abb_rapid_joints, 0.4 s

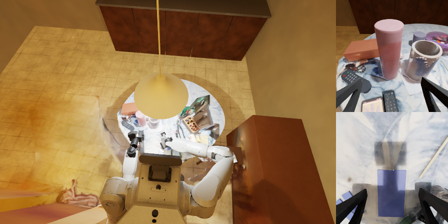R joints -49 -36 96 103 -105 -36 -54, 410 -11 33, 19 12 -97, 53 -85 0, 78. L joints -30 3 3 -125 4 26 1, 455 246 211, 94 -1 -34, -1 -100 0, 89. Camera 59 -26 1480, 43 2 -90, 8 -100 2
T_ROB_R: MoveAbsJ [-48.7,-35.6,95.8,102.5,-104.7,-36.1,-53.6], vmax, fine, tool0;
T_ROB_R: g_MoveTo 77.7;
T_ROB_L: MoveAbsJ [-29.9,3.5,3.4,-125.4,4.2,25.8,1.1], vmax, fine, tool0;
T_ROB_L: g_MoveTo 89.3;

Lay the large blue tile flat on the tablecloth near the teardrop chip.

T_ROB_R: MoveAbsJ [-47.7,-34.8,95.6,100.7,-103.9,-35.9,-53.0], vmax, fine, tool0;
T_ROB_R: g_MoveTo 78.2;
